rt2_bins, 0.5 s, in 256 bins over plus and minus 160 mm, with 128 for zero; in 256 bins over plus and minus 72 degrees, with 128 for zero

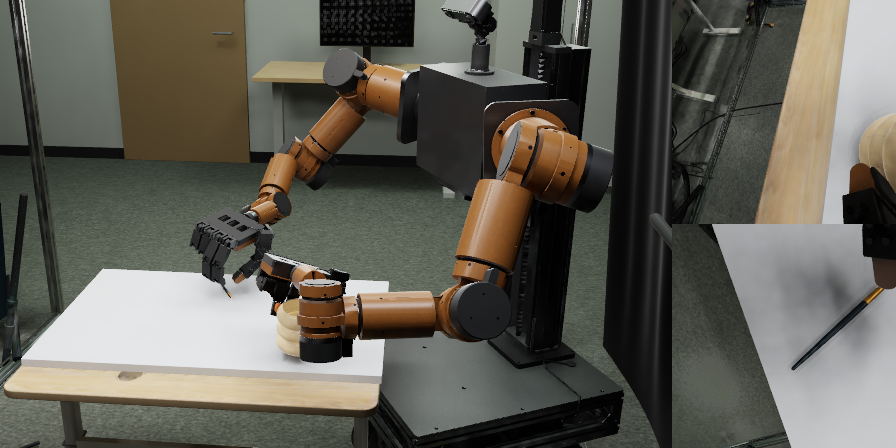R 531 -171 44, 13 5 -99, -99 -8 -14, 31, tips -96 -78 145, -91 -107 147, -67 -124 145, -37 -91 42, -19 -109 35. L 456 207 92, 13 11 -98, 48 -88 -4, 78, tips -86 63 156, -139 163 139, -102 171 146, -37 91 42, -19 109 35. Camera 906 1673 879, -32 -88 -34, -94 35 0

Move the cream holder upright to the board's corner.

0 128 128 128 128 128 128 205 128 128 128 128 128 128 128 128 128 128 128 128 128 128 128 128 128 137 128 128 128 129 128 128 128 128 128 128 128 128 128 128 128 128 128 128 128
